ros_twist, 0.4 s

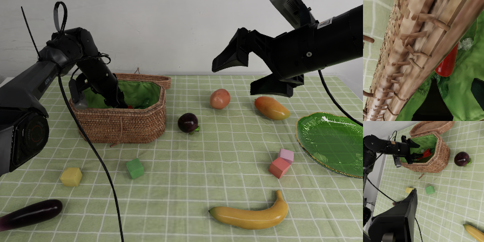R 354 -71 300, 47 61 -64, 20 -78 -59, 99. L 555 209 96, 31 -22 -92, 90 39 21, 50. Camera 14 40 506, 74 -2 -68, -2 -100 1

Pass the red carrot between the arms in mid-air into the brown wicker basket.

right_twist: {linear: {x: 0.000, y: 0.000, z: 0.000}, angular: {x: 0.00, y: 0.00, z: 0.00}}
right_gripper: {position: 0.099}
left_twist: {linear: {x: -0.035, y: 0.014, z: 0.192}, angular: {x: -0.04, y: -0.26, z: -0.01}}
left_gripper: {position: 0.055}
